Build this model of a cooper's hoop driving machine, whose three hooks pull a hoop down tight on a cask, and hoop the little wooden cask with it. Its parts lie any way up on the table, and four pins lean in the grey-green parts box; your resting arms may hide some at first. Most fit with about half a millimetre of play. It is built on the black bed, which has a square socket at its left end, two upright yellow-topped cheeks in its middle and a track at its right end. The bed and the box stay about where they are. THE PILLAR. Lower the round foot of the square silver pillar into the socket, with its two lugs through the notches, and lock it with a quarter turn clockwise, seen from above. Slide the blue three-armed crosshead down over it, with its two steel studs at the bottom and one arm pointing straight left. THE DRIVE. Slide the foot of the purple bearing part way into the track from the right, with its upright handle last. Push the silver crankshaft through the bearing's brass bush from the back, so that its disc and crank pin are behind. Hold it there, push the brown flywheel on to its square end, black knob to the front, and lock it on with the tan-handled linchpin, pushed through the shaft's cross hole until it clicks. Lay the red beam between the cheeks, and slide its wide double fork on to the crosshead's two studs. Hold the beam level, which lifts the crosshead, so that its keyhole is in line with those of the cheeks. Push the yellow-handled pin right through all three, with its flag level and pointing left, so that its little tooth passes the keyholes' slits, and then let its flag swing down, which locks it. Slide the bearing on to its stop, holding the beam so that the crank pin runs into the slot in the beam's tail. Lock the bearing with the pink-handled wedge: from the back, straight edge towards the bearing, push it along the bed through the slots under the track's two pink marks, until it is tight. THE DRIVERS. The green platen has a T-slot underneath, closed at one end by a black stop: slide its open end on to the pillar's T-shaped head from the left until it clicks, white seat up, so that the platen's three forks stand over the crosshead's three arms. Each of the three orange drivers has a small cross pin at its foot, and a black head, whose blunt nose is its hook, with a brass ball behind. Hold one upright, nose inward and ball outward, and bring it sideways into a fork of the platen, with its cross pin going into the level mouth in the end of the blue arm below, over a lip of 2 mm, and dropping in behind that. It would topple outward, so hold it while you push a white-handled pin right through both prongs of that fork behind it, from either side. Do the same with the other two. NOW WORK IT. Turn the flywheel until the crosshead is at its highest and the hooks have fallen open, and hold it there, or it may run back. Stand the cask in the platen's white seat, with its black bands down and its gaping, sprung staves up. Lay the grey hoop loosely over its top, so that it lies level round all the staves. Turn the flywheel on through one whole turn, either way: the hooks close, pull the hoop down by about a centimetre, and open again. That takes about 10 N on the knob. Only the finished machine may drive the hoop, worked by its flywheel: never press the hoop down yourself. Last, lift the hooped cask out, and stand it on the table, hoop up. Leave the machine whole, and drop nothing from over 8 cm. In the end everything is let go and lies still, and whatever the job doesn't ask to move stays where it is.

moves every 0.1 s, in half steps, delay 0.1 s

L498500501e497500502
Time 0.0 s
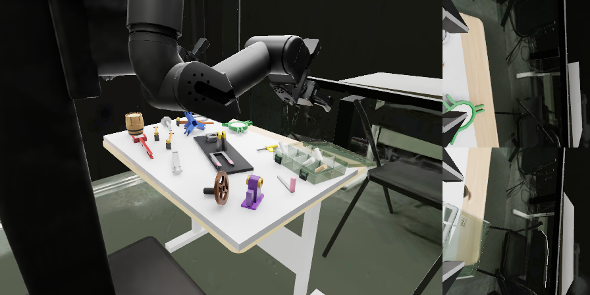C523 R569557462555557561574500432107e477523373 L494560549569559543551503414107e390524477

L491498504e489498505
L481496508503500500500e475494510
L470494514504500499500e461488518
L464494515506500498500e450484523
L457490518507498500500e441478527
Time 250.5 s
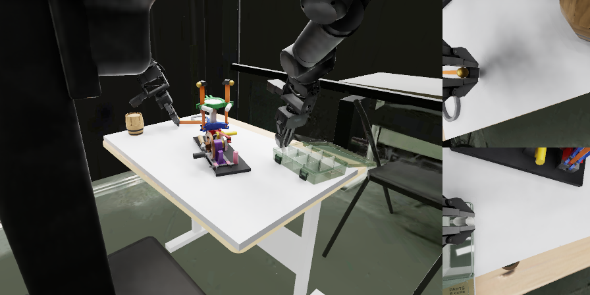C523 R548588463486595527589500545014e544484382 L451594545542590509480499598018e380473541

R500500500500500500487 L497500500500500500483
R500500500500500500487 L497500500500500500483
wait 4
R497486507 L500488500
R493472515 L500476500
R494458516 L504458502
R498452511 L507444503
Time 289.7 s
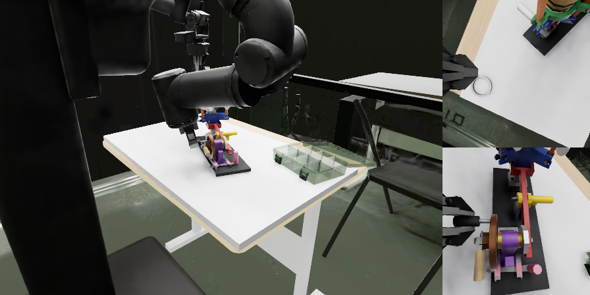C523 R477584456514589543528538412017e517511371 L477545545499600499413499549000e401461548

L524418419500510497500
L524424417500510497500
L521442422499510498500
L519456430499510498500
L518462436500508500500
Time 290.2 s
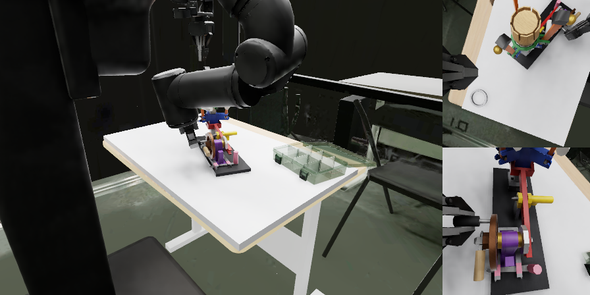C523 R477584456514589543528538412017e517511371 L481528527499600500417500555000e403456549

L513474459
L512484455500506497500
L515488441499506498500
L517486424500508500500
L511490453
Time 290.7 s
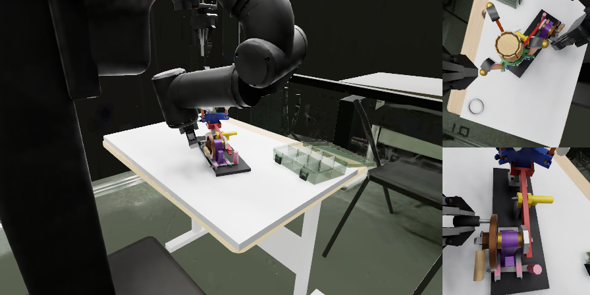C523 R477584456514589543528538412017e517511371 L485522512500600500420500560000e410456549

L509508454499506498500
L512524445499506498500
L512532433498508501500
L504522458
L503528473500504500500
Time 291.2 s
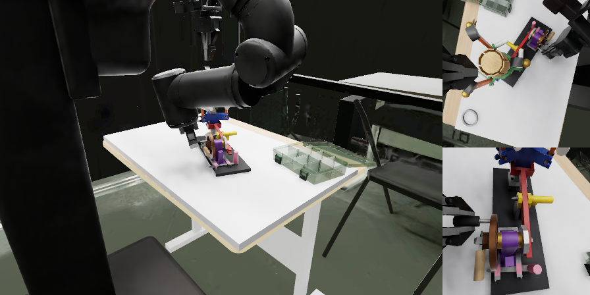C523 R477584456514589543528538412017e517511371 L488526499500600500423500563000e419458548

L504536478500504500500
L502538474e523508494
L502530482498504501500e518506495
L502522489
L501520492
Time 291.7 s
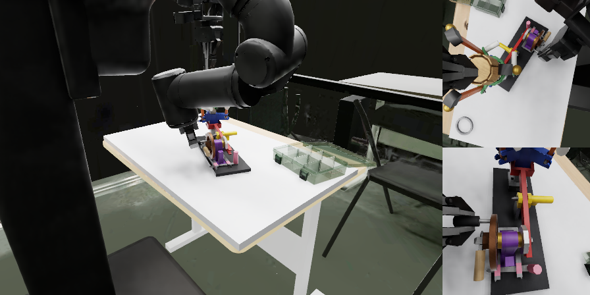C523 R477584456514589543528538412017e517511371 L489533494500600500425500566000e423460546

L500518493
L501518494
L501516494500502500500
L501516494
L500516493
